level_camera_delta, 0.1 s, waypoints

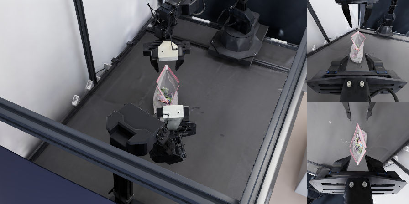R 37 790 857, 3 100 -7, -100 3 -4, 55. L 42 857 720, -4 26 97, 100 -1 4, 55. Camera 982, -1 74 67, 100 1 0

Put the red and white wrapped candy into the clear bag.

R499490501498500502501 L501497487499502501501
